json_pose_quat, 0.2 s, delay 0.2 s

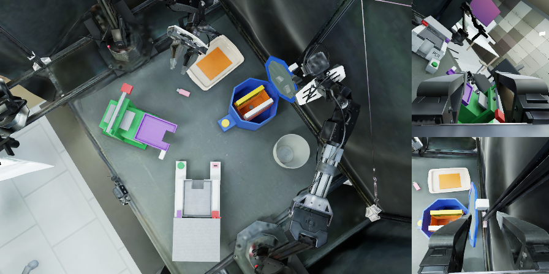R 379 -39 329, 10 73 -67, 99 -3 12, 39. L 90 201 255, -75 -66 -1, -48 53 70, 36. Camera -63 -163 1283, 10 12 -99, 83 -56 1
{"right": {"position": [0.379, -0.039, 0.329], "rotation": [0.239, -0.641, -0.653, -0.325], "gripper": 0.039}, "left": {"position": [0.090, 0.201, 0.255], "rotation": [0.703, 0.482, -0.523, -0.019], "gripper": 0.036}}

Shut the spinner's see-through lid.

{"right": {"position": [0.377, -0.037, 0.326], "rotation": [0.244, -0.643, -0.651, -0.322], "gripper": 0.040}, "left": {"rotation": [0.702, 0.482, -0.523, -0.019]}}
